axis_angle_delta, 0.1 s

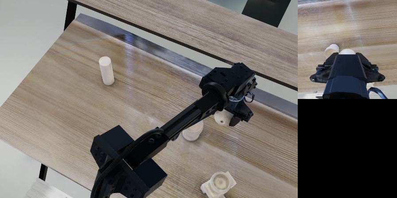R 367 -127 132, 2 -1 -100, -12 -99 0, 41. Camera -2 -134 810, 42 22 -88, 46 -89 0

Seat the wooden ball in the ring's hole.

position: -3.2 -1.4 2.1; rotation: -0.01 -0.03 -1.00 1.6; gripper: 3.1
